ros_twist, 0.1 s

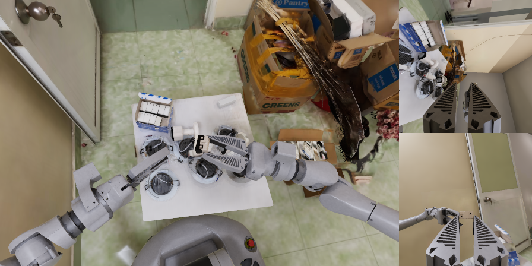R 477 -117 310, 52 84 14, 85 -50 -17, 42. L 502 3 281, 34 -93 -14, 5 -14 99, 38. Base. Camera 328 39 917, 30 -22 -93, -36 -93 11

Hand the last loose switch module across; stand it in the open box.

right_twist: {linear: {x: -0.005, y: 0.004, z: -0.005}, angular: {x: -0.02, y: -0.01, z: 0.01}}
right_gripper: {position: 0.032}
left_twist: {linear: {x: -0.119, y: 0.021, z: 0.071}, angular: {x: -0.93, y: 0.66, z: 0.13}}
left_gripper: {position: 0.040}
cmd_vel: {linear: {x: 0.000, y: 0.000}, angular: {z: 0.00}}
